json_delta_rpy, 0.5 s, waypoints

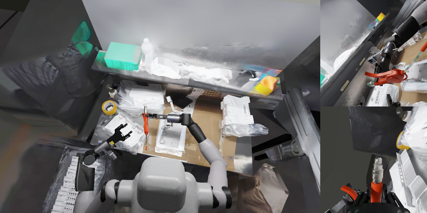R 445 124 218, 7 99 -11, 21 -13 -97, 25. L 336 229 262, 68 -73 -5, -51 -43 -74, 51. Camera 31 24 1232, 43 1 -90, 4 -100 0

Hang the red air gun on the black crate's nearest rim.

{"right": {"position": {"x": 6.7, "y": 56.5, "z": 0.7}, "rotation": {"roll": 1.8, "pitch": 7.5, "yaw": 1.9}, "grip": 0.00}, "left": {"position": {"x": -36.3, "y": 5.1, "z": -1.6}, "rotation": {"roll": 5.8, "pitch": -4.3, "yaw": -4.7}, "grip": 0.71}}
